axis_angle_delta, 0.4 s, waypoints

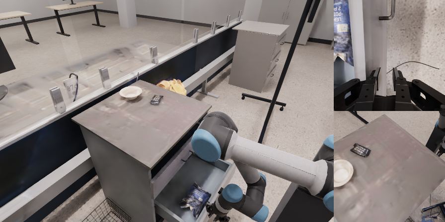R 326 174 444, 20 0 -98, -98 1 -20, 21. Camera 204 724 1511, 49 -65 -59, -81 -59 -2

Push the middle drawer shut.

position: 2.9 -0.1 -0.1; gripper: 2.1
